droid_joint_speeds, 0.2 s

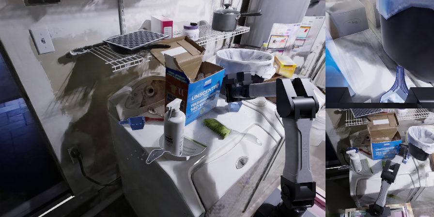R joints -32 122 90 0 0 -6, 492 -315 49, 72 -45 -53, -49 -87 9, 29. Camera 17 535 610, 65 -50 -57, -61 -79 1

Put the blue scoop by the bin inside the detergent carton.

[0.01, 0.00, 0.01, -0.01, 0.04, 0.01, 1.00]
